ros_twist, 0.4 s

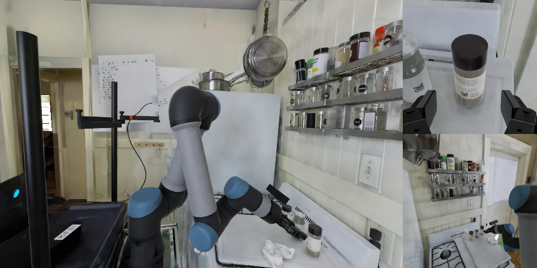R 535 -137 138, 83 -10 -54, -12 -99 0, 58. Camera 66 -604 512, 21 97 -8, 98 -21 5

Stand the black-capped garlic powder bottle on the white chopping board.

twist: {linear: {x: -0.081, y: 0.009, z: 0.074}, angular: {x: 0.00, y: 0.00, z: 0.00}}
gripper: {position: 0.058}
